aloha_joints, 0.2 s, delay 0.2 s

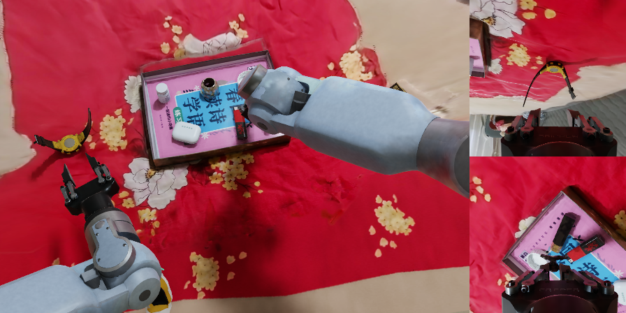R joints 50 81 -103 72 -63 39 -15, 691 -32 85, 50 4 -87, -65 68 -34, 16. L joints 131 34 -77 -123 69 26 76, 560 320 158, 82 37 -43, -41 91 0, 41. Camera 184 75 1030, 37 -5 -93, -13 -99 0
[2.290, 0.588, -1.346, -2.140, 1.213, 0.459, 1.319, 0.40, 0.874, 1.407, -1.803, 1.258, -1.092, 0.680, -0.256, 0.15]

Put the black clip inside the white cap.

[2.290, 0.588, -1.346, -2.140, 1.213, 0.459, 1.319, 0.41, 0.810, 1.482, -1.926, 1.028, -1.484, 0.536, 0.150, 0.00]
